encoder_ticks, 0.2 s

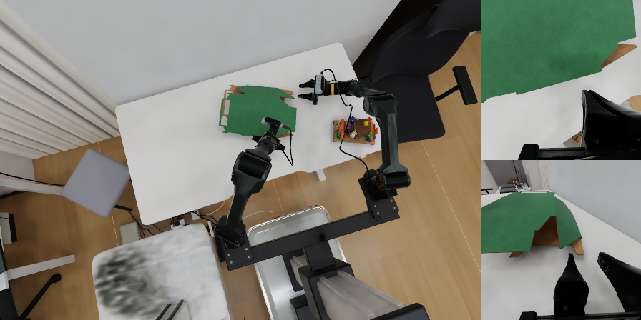R joints -11 165 -107 -93 -63 38, 525 -207 58, 38 83 -41, 92 -40 2, 45. L joints -41 124 -64 16 17 -19, 310 39 104, 20 -14 -97, -60 -80 0, 0. Camera 42 257 1255, 20 -6 -98, -29 -96 0
1925,3924,826,993,1328,2482,45,1580,3459,1324,2233,2247,1832,0

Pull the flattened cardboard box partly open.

1927,3928,827,997,1329,2487,46,1580,3459,1324,2233,2247,1832,0
